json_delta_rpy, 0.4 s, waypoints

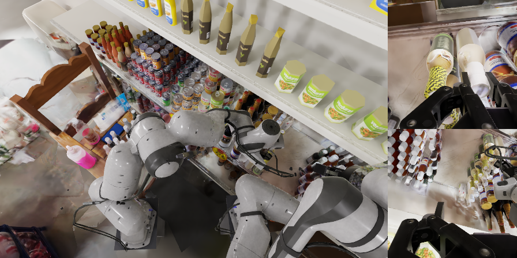R 39 -431 664, 42 -22 -88, 38 93 -5, 89. L 259 -343 274, 8 -14 -99, 76 65 -3, 29. Camera -127 13 1275, 48 -3 -88, -4 -100 1

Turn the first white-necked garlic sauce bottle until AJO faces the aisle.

{"right": {"position": {"x": -0.4, "y": -0.6, "z": 0.2}, "rotation": {"roll": 0.1, "pitch": -0.1, "yaw": -0.1}}, "left": {"position": {"x": -9.3, "y": 20.3, "z": 14.0}, "rotation": {"roll": 2.6, "pitch": -4.1, "yaw": 33.6}, "grip": 0.00}}
